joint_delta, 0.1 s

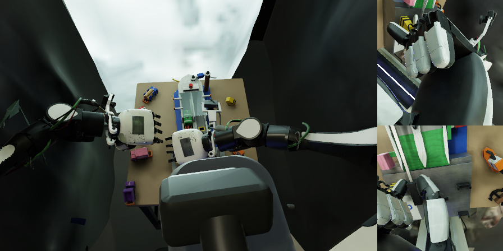R joints -22 -67 46 -115 21 3, 329 16 67, -22 0 -97, 4 -100 -1, 14, tips 44 93 64, 45 53 70, 22 75 5, 35 74 -9, 46 75 -28. L joints 20 -36 52 99 -50 -1, 342 165 123, -35 -6 -94, 11 -99 2, 22, tips 39 -98 71, 39 -49 73, 22 -73 14, 35 -74 -2, 50 -73 -16. Camera 22 43 765, 51 -3 -86, -4 -100 1

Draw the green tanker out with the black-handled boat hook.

R480534424476456518486 L500500500500500500506t500501500i500500500
